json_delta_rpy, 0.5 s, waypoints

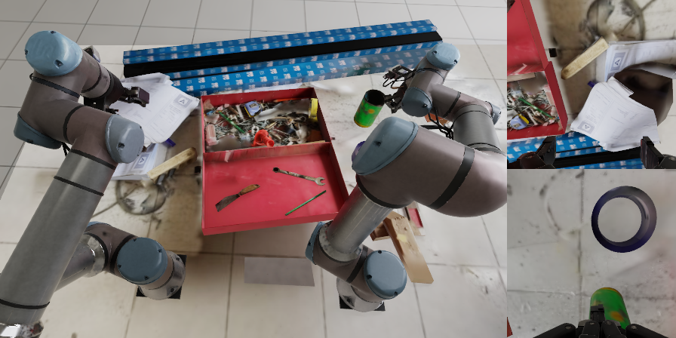R 584 -455 200, 26 -2 -96, -3 100 -3, 0. L 371 388 410, 46 2 -89, -1 100 2, 88. Camera -168 24 1023, 50 2 -87, 5 -100 1

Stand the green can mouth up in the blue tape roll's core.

{"right": {"position": {"x": 67.7, "y": 7.6, "z": -14.0}, "rotation": {"roll": 1.9, "pitch": -9.7, "yaw": -27.3}, "grip": 0.40}}
